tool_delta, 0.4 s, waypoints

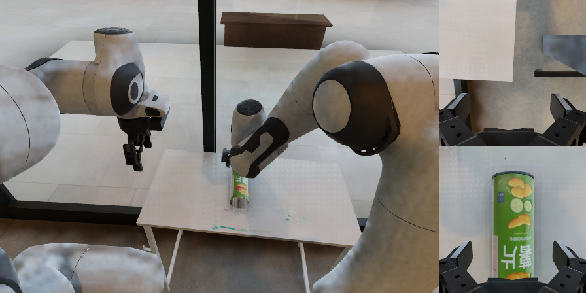R 89 707 680, 1 97 25, 100 0 -6, 85. L -202 493 506, -2 100 0, -6 0 -100, 85. Camera 829, 1 67 74, 100 -1 0

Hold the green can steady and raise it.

R479500544499500500500
